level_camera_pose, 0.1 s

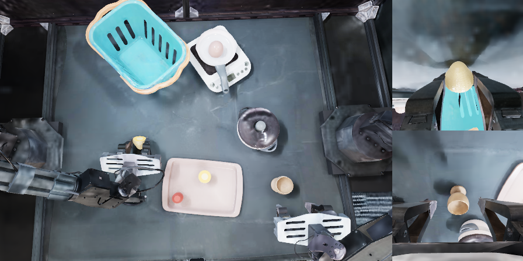R 246 640 -63, 0 97 26, -100 1 -3, 63. L -154 717 114, 2 77 63, -100 0 3, 35. Camera 739, 1 98 20, 100 -1 0
R562660234500597526400501497063 L461679279502577563400500503035

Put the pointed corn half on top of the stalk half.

R562660234500597526400501497064 L462677278502578563400501503025
